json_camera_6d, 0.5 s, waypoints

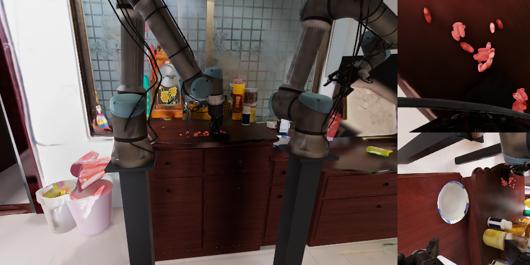R 724 -223 1125, -74 62 26, -66 -73 -17, 88. L 93 10 1005, 10 87 48, 47 -47 75, 9. Camera 445, 1 -95 -30
{"right": {"position": [0.724, -0.223, 1.125], "rotation": [-0.083, 0.294, -0.952, -0.662, -0.730, -0.167], "gripper": 0.088}, "left": {"position": [0.093, 0.010, 1.005], "rotation": [-0.877, -0.155, 0.454, 0.470, -0.468, 0.748], "gripper": 0.009}}

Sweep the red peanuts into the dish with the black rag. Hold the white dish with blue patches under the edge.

{"right": {"position": [0.724, -0.223, 1.125], "rotation": [-0.083, 0.294, -0.952, -0.662, -0.730, -0.167], "gripper": 0.088}, "left": {"position": [0.078, 0.011, 0.991], "rotation": [-0.858, -0.166, 0.485, 0.503, -0.461, 0.731], "gripper": 0.000}}
